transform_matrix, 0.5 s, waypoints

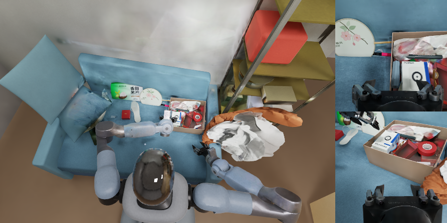R 396 -235 162, 69 37 -62, 47 -88 0, 60. L 591 -19 181, 66 -3 -75, -5 -100 0, 88. Camera -105 -42 1425, 51 2 -86, 8 -100 2
right matrix: 0.547 0.470 0.692 0.396 0.290 -0.883 0.370 -0.235 0.785 -0.001 -0.620 0.162; gripper: 0.060
left matrix: 0.753 -0.048 0.657 0.591 -0.036 -0.999 -0.032 -0.019 0.657 0.001 -0.754 0.181; gripper: 0.088

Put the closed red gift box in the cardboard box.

right matrix: 0.548 0.470 0.692 0.396 0.291 -0.883 0.369 -0.235 0.784 0.000 -0.620 0.162
left matrix: 0.768 0.053 0.638 0.588 0.048 -0.999 0.024 0.180 0.639 0.012 -0.769 0.158; gripper: 0.089
